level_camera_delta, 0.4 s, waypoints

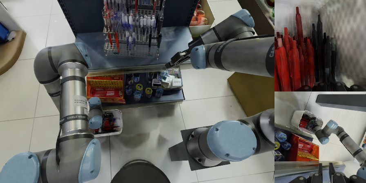R 143 591 400, -73 67 -15, -55 -71 -44, 15. L -255 1188 216, 3 90 -43, 7 -43 -90, 8. Camera 1250, 0 91 42, 100 0 0

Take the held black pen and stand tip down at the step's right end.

R500500500500500500529 L499364539530493501492
